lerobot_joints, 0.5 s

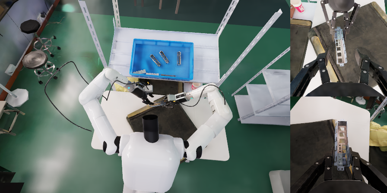R joints 119 -46 -92 51 -39 -83 -15, 408 -81 248, -1 76 -65, 96 19 21, 32. L joints -129 55 73 -71 59 86 -44, 396 -8 327, 1 -66 -75, -100 -3 2, 60. Camera -169 45 1423, 48 1 -88, 6 -100 2
{"right_j1.pos": 118.7, "right_j2.pos": -45.8, "right_j3.pos": -92.3, "right_j4.pos": 51.1, "right_j5.pos": -39.4, "right_j6.pos": -82.8, "right_j7.pos": -14.7, "right_grip.pos": 34, "left_j1.pos": -128.6, "left_j2.pos": 54.5, "left_j3.pos": 73.2, "left_j4.pos": -71.0, "left_j5.pos": 58.9, "left_j6.pos": 85.6, "left_j7.pos": -44.1, "left_grip.pos": 62}

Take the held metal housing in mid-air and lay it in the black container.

{"right_j1.pos": 112.6, "right_j2.pos": -36.9, "right_j3.pos": -92.0, "right_j4.pos": 52.5, "right_j5.pos": -37.0, "right_j6.pos": -83.7, "right_j7.pos": -19.2, "right_grip.pos": 0, "left_j1.pos": -128.6, "left_j2.pos": 54.5, "left_j3.pos": 73.2, "left_j4.pos": -70.9, "left_j5.pos": 58.9, "left_j6.pos": 85.6, "left_j7.pos": -44.1, "left_grip.pos": 63}
